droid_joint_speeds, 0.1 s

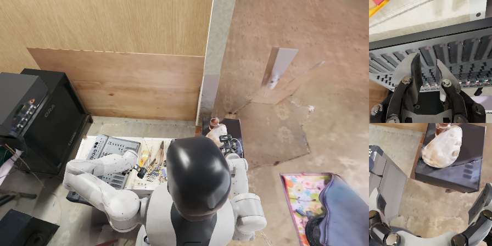R joints -100 -78 94 -126 -78 -3 64, 458 -248 238, 81 10 -58, 13 -99 1, 126. L joints 19 -33 27 -97 76 -45 -37, 354 381 81, 10 24 -97, -91 41 0, 19. Camera -177 42 1410, 57 -3 -82, -1 -100 3

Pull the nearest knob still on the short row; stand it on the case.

[0.00, 0.00, 0.00, 0.00, 0.00, 0.00, 0.00, 0.00, -0.07, -0.06, 0.06, 0.96, 0.60, -0.06, 1.12, 0.85]
